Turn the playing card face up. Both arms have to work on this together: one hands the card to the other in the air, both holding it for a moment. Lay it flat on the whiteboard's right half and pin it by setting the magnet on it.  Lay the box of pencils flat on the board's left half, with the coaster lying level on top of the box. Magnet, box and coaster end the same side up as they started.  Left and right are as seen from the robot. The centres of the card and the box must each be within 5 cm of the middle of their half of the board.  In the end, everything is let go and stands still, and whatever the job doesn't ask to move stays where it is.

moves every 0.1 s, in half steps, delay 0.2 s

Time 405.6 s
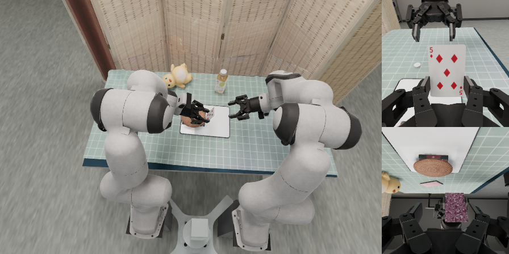C560 R559743413412547504496500400070e591630326 L532749407589545496495501400050e464628336

R553530530499498472500 L519534521501502526490
R555530530499498474500 L519538521501502528490
R555530530499500474500 L519534523503500528490
R557530531497502472480 L519534521503500528490
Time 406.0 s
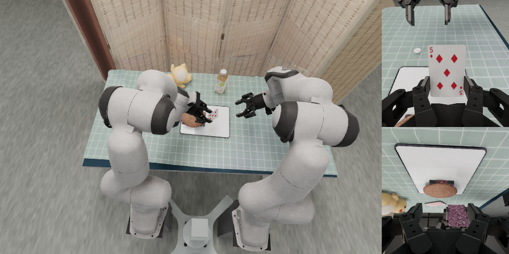C560 R570749419423564503496500400070e591632329 L535756411579561496494501400050e468630338

R555530532497500470480 L519536521501502530490
R549526528499500474483 L517532521501502526490
R551528528499500472493 L517532523501500528490
R555530528499500468500 L515534521502500534490
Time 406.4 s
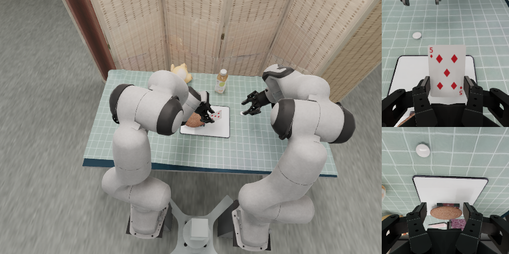C560 R582756425437578502496500400053e592634333 L540763415565576497493501400050e474632340

R537518522499500476500e502508510 L513526517501500526490
R531516519499500476500e500506508 L515520515501500524490
R539516516499500472500 L501522516501502526490
R533516519499500474500 L507520516501502528490
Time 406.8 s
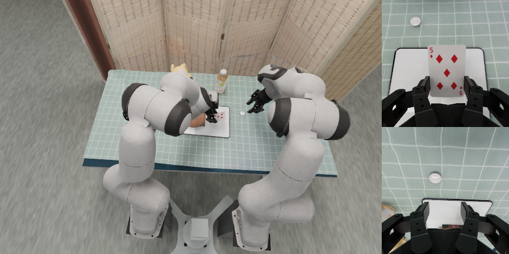C560 R592761430453589502496500400050e591636336 L543769418549587497493501400050e480636343

R521514515499500476500 L515516513501500524490
R525510511499502476500 L503514512503500524490
R520508509499502478500 L501512512503500522490
R512506507499500484500 L504510508501500518490
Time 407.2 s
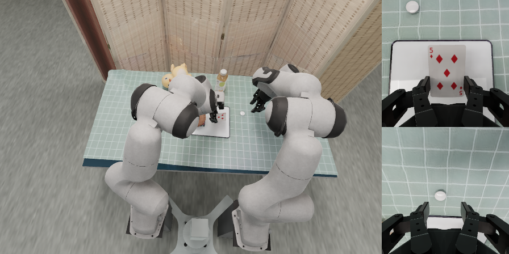C560 R598764433471596501496500400050e589637337 L544772420533595498492501400050e486638343

R514508507501500482500 L502510508501500520490
R516506507499500478500 L502508510501502524490
R514506507499502474500 L504506508501502526490
R508504506499502480500 L502506506501500518490
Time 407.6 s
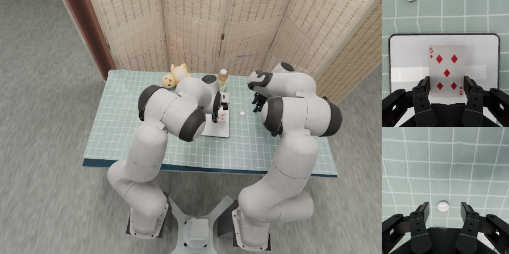C560 R601766434484599500496500400050e587638338 L545774421519598499492500400050e491640342

R508502504501500484500 L498506508501500518490
R510500502499500486500 L496506506501500520490
R506500502500500490500 L502502506503500516490
L506500504
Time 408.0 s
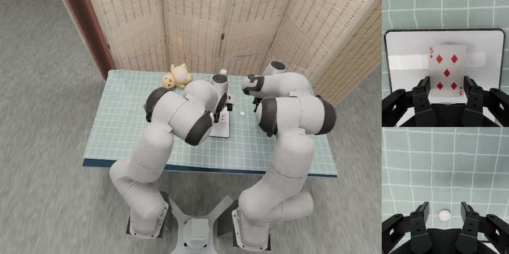C560 R603766435497600500496500400050e583638339 L545776422504600499491499400050e496642341

L494502502
R504498502 L494500504
hold
hold
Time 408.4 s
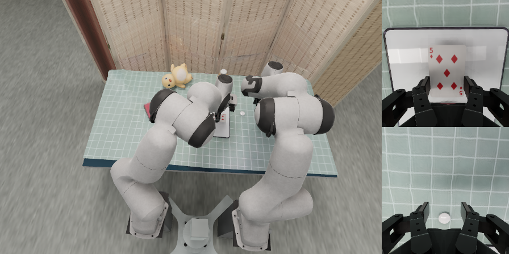C560 R604767435500600499496499400050e582638339 L545776423500600500492500400050e498644340

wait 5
L500506500
L498514500
L500524502
L500530502
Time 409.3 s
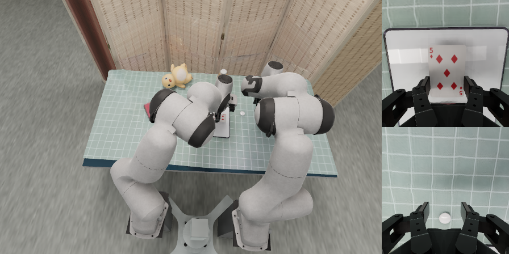C560 R604766435500600500496500400050e582638339 L545776423500600500491500400050e499644340

L502528502
L504522502
L504514502498500498520
L504508502498500498520
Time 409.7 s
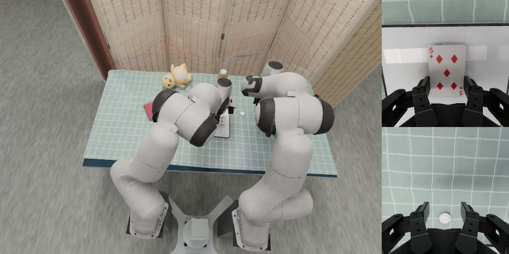C560 R604766435500600500496500400050e582638339 L545782422499600500491500400050e500646342

L502504502500500500520
L502502502500500500512
hold
hold
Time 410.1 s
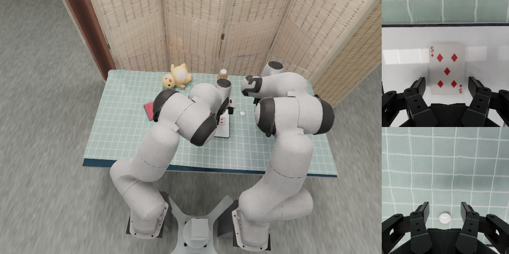C560 R604766435500600500496500400050e582638339 L545783423500600500491500400069e500647343

hold
hold
L500486500
L500470500
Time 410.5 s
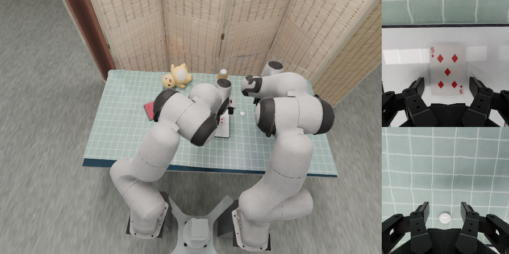C560 R604766435500600500496500400050e582638339 L545783423500600500491500400070e500647343

L500448498
L498438496
L496464496
L496490496
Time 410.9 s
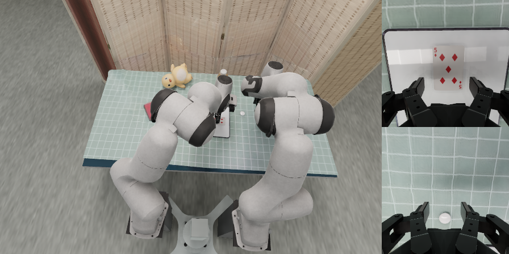C560 R604766435500600500496500400050e582638339 L546776423500600500491500400070e499645341

L496510498
hold
hold
hold
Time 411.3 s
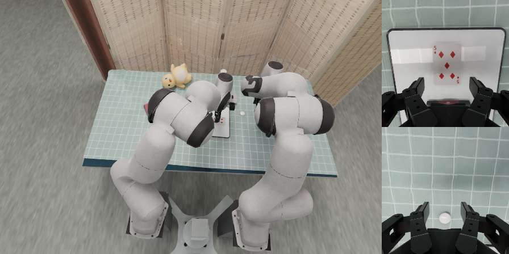C560 R604766435500600500496500400050e582638339 L545773423500600500491500400070e497643340

hold
hold
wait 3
R486508501 L484498499500500500515
R472516501 L470496497500500500515
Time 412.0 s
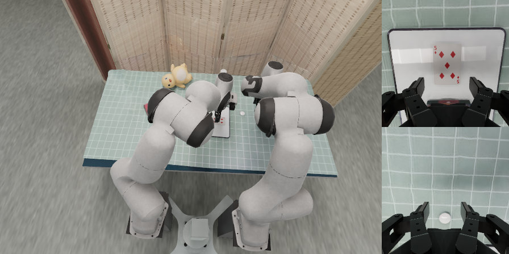C560 R604766435500600500496500400050e582638339 L545773423500600500491500400070e497642340

R454526504 L444494496500498500512
R448534504 L432494495
R452532504 L432494493
R466524504 L436494493
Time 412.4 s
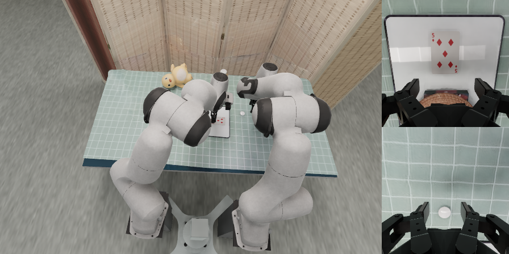C560 R597770435500600499496499400050e580639340 L537772422500600499493499400085e494640339

R476514503 L436492493
R480512503 L430494493502498500500
R486510503 L456496496
R494506502 L458496496
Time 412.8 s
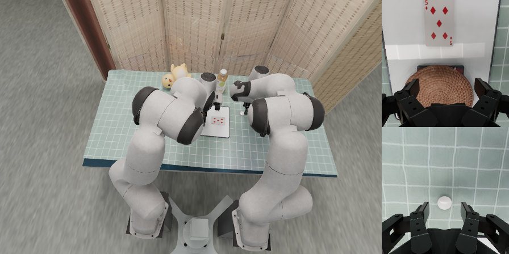C560 R590774435500600499496499400050e578641342 L523771421500600500493499400085e488635337

L450496496
L424492495500498500500
L448492496
L460494496
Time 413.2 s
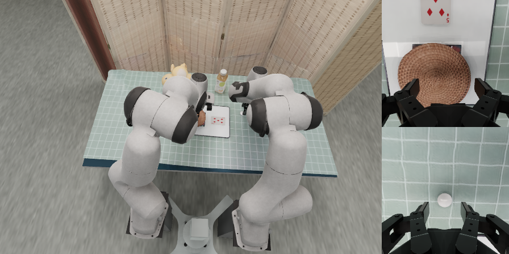C560 R588775436501600500496500400050e577642343 L512770419499600500494500400085e483633335

L452498496
L426496493
L448492496
L468492495500498498500
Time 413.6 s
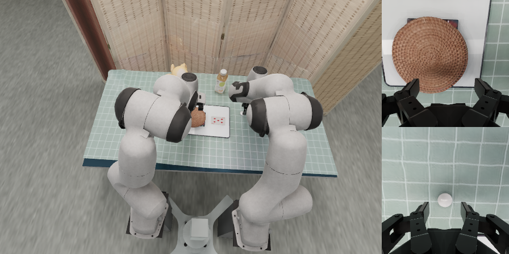C560 R588775436500600500496500400050e577642343 L501769418499600500495500400085e478630334

L470494497
L456492498
L462488498
L486494499
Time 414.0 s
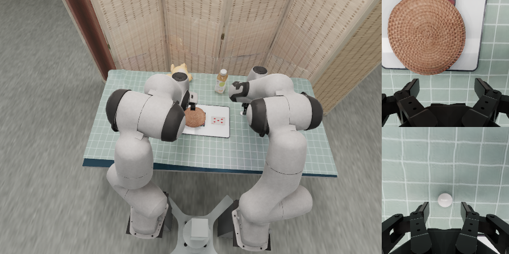C560 R588775436500600500496500400050e577642343 L492768417500600500496500400085e474628332

L496492498
L494486502
L492482500
L492484500
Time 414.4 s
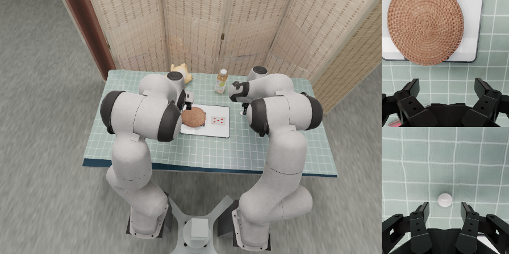C560 R588775436500600500496500400050e577642343 L488766417500600500496500400085e471627331

L494488498
L494490500
L494490500
L498490500
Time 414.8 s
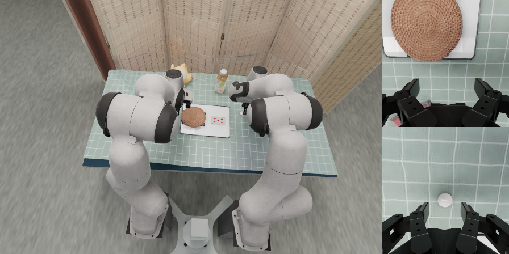C560 R588775436500600500496500400050e577642343 L487763417500600500496500400085e469626329

L500494500
hold
hold
hold
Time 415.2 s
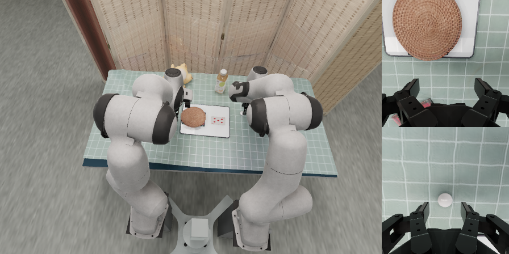C560 R588775436500600500496500400050e577642343 L487761417500600500496500400085e468625328

R502508500
R502514502
R502526502
R500532502
R500530502
